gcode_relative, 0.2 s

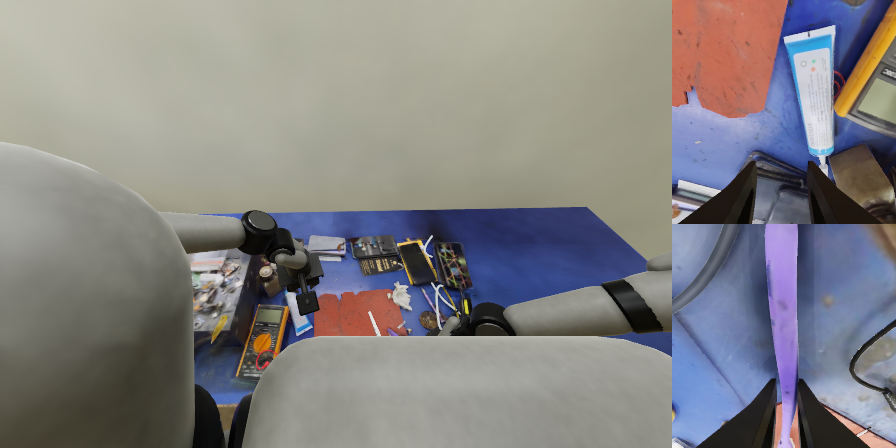R 212 -147 18, 13 12 -98, -71 71 -1, 12. L 355 149 118, 1 0 -100, -30 95 0, 30. Base. Camera 65 61 659, 69 1 -72, 0 -100 -1

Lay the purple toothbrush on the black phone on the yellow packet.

T1 G91 G1 X2.0 Y2.1 Z25.7 A0.2 B0.3 C-0.3 S0.0
T2 G91 G1 X0.0 Y0.0 Z0.0 A0.0 B0.0 C0.0 S31.3
